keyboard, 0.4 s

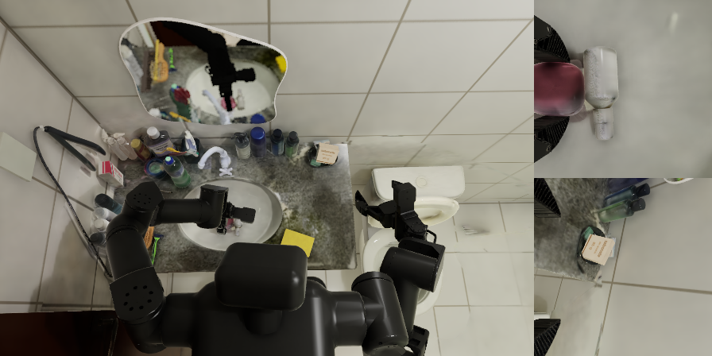R 310 1091 349, -22 59 77, 96 -1 28, 105. L -184 1445 319, 0 100 0, -17 0 -99, 59. Camera 1318, -1 94 33, 100 1 0

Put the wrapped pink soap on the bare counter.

L> r24 x17
